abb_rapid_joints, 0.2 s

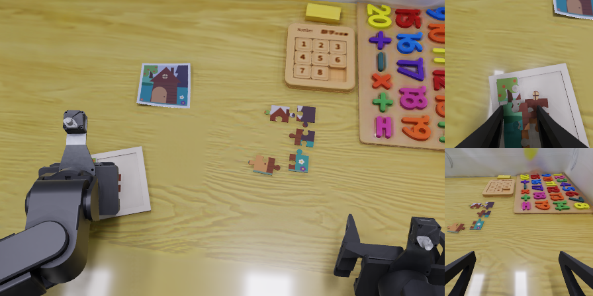R joints 13 12 7 -114 -10 -11 31, 387 -223 78, 93 1 -36, 0 -100 -3, 99. L joints 30 -32 -62 102 41 63 -54, 448 192 25, 58 7 -81, 11 -99 -1, 39. Camera 108 -27 760, 49 4 -87, 8 -100 0
T_ROB_R: MoveAbsJ [13.1,11.8,6.7,-114.3,-9.9,-11.0,30.7], vmax, fine, tool0;
T_ROB_R: g_MoveTo 99.5;
T_ROB_L: MoveAbsJ [29.6,-32.2,-61.5,102.5,41.2,63.3,-53.9], vmax, fine, tool0;
T_ROB_L: g_MoveTo 38.7;

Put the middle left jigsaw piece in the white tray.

T_ROB_R: g_MoveTo 99.7;
T_ROB_L: MoveAbsJ [29.1,-32.5,-60.9,101.9,41.8,63.0,-53.5], vmax, fine, tool0;
T_ROB_L: g_MoveTo 34.4;
